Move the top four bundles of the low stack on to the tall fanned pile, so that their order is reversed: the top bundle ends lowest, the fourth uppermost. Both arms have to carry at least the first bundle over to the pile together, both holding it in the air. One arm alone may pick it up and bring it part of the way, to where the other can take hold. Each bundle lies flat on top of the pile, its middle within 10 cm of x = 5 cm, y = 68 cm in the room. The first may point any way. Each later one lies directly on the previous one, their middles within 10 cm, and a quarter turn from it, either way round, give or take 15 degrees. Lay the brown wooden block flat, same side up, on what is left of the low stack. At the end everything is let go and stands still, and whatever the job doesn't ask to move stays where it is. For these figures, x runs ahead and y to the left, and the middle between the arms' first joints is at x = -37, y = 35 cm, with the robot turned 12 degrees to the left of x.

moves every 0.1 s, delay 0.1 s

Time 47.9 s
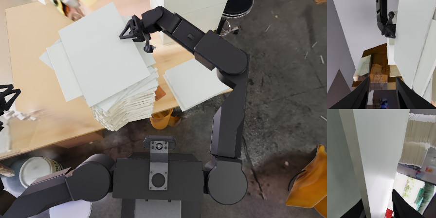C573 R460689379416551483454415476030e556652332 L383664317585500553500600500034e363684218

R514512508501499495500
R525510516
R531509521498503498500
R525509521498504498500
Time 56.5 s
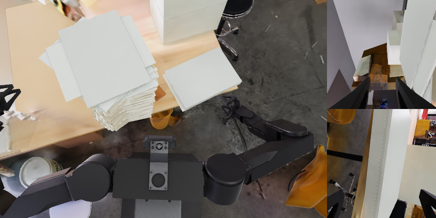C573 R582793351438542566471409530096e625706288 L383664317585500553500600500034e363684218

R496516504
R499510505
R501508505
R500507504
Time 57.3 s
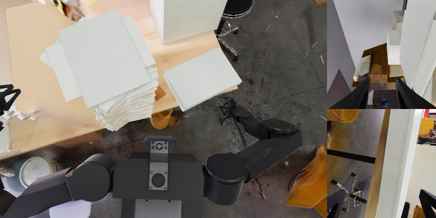C573 R581801353438542566471409530096e621714292 L383664317585500553500600500034e363684218

R499502502
hold
hold
hold
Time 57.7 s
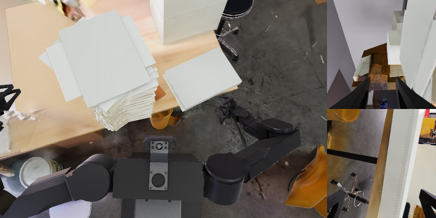C573 R581802354438542566470409530096e620715292 L383664317585500553500600500034e363684218

hold
hold
hold
hold
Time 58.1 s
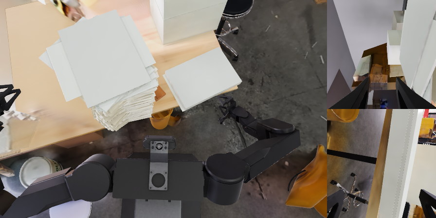C573 R581802354438542566471409530096e619716293 L383664317585500553500600500034e363684218

hold
R494502512
R488504524
R482503533
R482502534
R494502526
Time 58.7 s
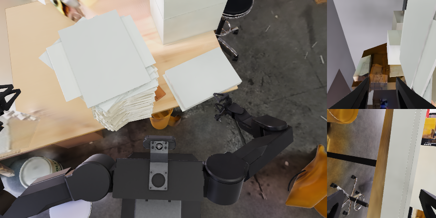C573 R574805362437542565472409531096e615719297 L383664317585500553500600500034e363684218

R502506514
R506512503
R506515500
R502518497
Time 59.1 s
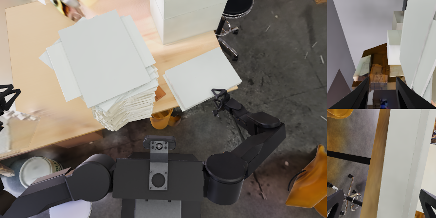C573 R575807366437540567472408529097e610722300 L383664317585500553500600500034e363684218

R501518498
R507517486498500498500
R513516473496500498500
R518515463495500498500
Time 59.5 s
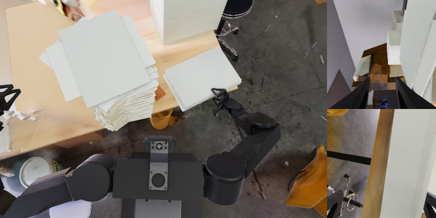C573 R575808367437536569474407525098e610725298 L383664317585500553500600500034e363684218

R522516456495500497500
R525516455495499496500
R522516458494499497500
R517515465494499497500
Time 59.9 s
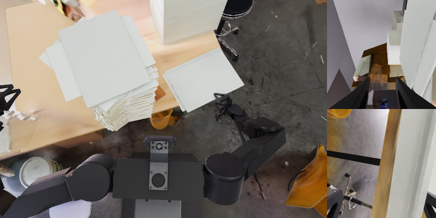C573 R579808358437535569475406525098e614723294 L383664317585500553500600500034e363684218

R513501472494499497500
R511486476494499496500
R510487481496499497500
R507490492
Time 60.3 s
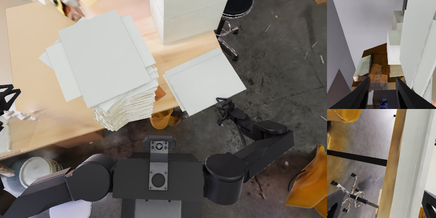C573 R582806350438542567472409531098e618720292 L383664317585500553500600500034e363684218

R501495501
R501497501
R501497501
R501496501
R501497501
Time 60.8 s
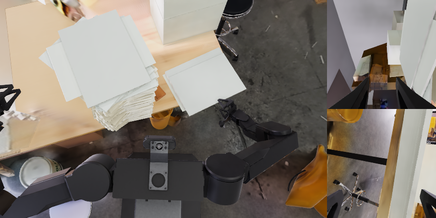C573 R582806350438542567471409530098e619718291 L383664317585500553500600500034e363684218

R501498500
hold
hold
hold
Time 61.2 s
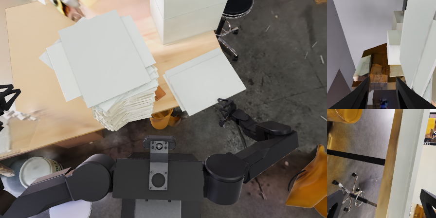C573 R582805351438541566471409530098e619718291 L383664317585500553500600500034e363684218

hold
hold
R497496504504500504482
R494492508508500509482
R495494511510502510471
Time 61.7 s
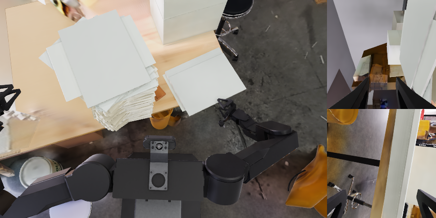C573 R581801353435531569478405521074e618721291 L383664317585500553500600500034e363684218

R489500509510501510482
R487499510510501511470
R490497512510502510482
R492496511510502510470
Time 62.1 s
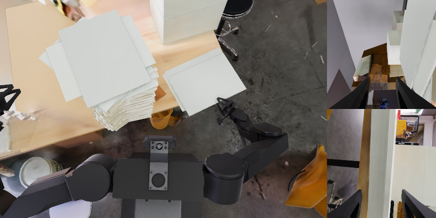C573 R577798356431512572491401508038e613728291 L383664317585500553500600500034e363684218

R492496511510502511482
R494502506506502506470
R497506502501502501481
R501503500500501500493
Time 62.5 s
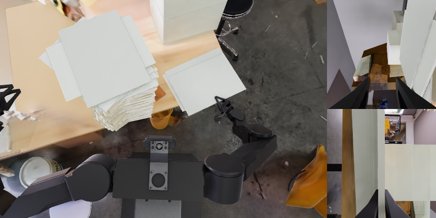C573 R575797358431500573500400500005e608734291 L383664317585500553500600500034e363684218

R501502500500501500495
R502502501500501500495
R502501501500501500495
R502488501
R501476501
